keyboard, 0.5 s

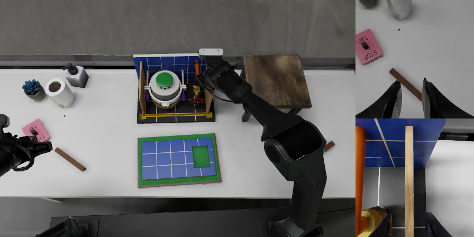R 109 737 477, -1 87 50, 100 0 2, 26. L -358 567 200, -9 80 59, 99 1 14, 20. Camera 849, 0 91 42, 100 0 0

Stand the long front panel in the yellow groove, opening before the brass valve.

R> r30 s18
